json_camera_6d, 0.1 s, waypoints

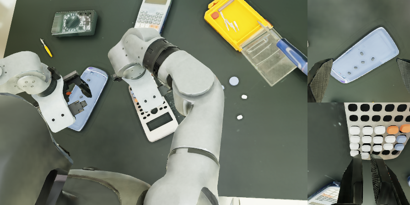R -20 -56 773, 16 15 98, -89 45 8, 9. L -179 7 720, 25 34 91, -88 46 7, 79. Camera 702, -25 -33 -91
{"right": {"position": [-0.020, -0.056, 0.773], "rotation": [0.423, 0.883, -0.205, -0.892, 0.446, 0.079], "gripper": 0.009}, "left": {"position": [-0.179, 0.007, 0.720], "rotation": [0.397, 0.819, -0.415, -0.884, 0.463, 0.069], "gripper": 0.079}}

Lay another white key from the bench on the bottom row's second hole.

{"right": {"position": [-0.024, -0.057, 0.773], "rotation": [0.433, 0.879, -0.198, -0.888, 0.454, 0.075], "gripper": 0.004}, "left": {"position": [-0.179, 0.007, 0.719], "rotation": [0.393, 0.821, -0.413, -0.885, 0.460, 0.073], "gripper": 0.080}}
